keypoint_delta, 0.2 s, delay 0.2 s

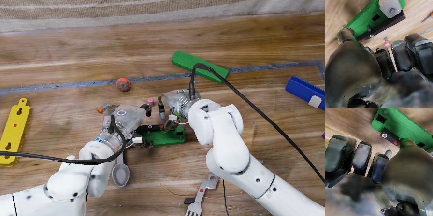R 2 827 531, -27 96 1, 1 1 -100, 21, tips -8 -143 243, -8 -171 243, 5 -144 145, 30 -140 147, 46 -147 132. L -42 818 501, 23 94 25, -11 -23 97, 69, tips -54 126 237, -53 207 234, -22 150 141, 1 149 140, 15 160 128. Camera 881, 0 82 57, 100 0 0

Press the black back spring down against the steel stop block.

R500500500500500505501500496t500499500i500500500l500500500 L529500504439507498438510490t500500500i500499500
